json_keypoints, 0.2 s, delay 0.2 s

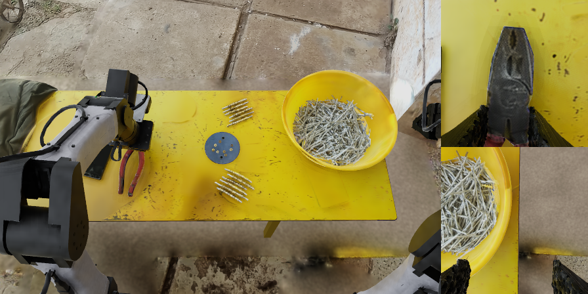R 400 -400 171, 40 22 -89, 8 -98 -21, 62. L 380 229 33, 25 1 -97, -6 -100 -2, 31. Camera 1 1 854, 42 3 -91, 8 -100 0
{"right": {"points": [351.5, -426.7, 277.5, 396.4, -360.7, 179.1, 402.7, -440.2, 162.3]}, "left": {"points": [349.8, 228.6, 149.2, 378.4, 203.9, 32.4, 381.3, 254.9, 33.5]}}

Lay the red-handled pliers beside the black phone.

{"right": {"points": [351.7, -426.9, 277.4, 396.5, -360.4, 179.1, 402.9, -440.7, 162.1]}, "left": {"points": [358.2, 226.3, 144.2, 395.5, 213.4, 30.4, 397.1, 233.3, 30.5]}}
